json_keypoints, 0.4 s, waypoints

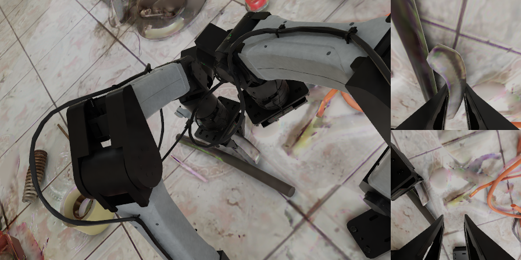R 230 -86 123, 28 -2 -96, -4 -100 1, 37. L 310 33 21, 1 -1 -100, 53 -85 1, 30. Camera -215 -79 702, 66 20 -73, -30 -82 -49
{"right": {"points": [196.3, -84.0, 238.6, 230.9, -57.6, 123.2, 228.6, -114.2, 123.5]}, "left": {"points": [309.8, 33.9, 141.0, 323.6, 11.9, 21.2, 297.4, 54.1, 20.8]}}

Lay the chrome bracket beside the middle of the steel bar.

{"right": {"points": [196.3, -84.0, 238.3, 230.8, -57.9, 122.9, 228.6, -113.9, 123.2]}, "left": {"points": [304.8, 39.9, 134.8, 312.4, 25.7, 14.8, 295.5, 53.6, 14.8]}}
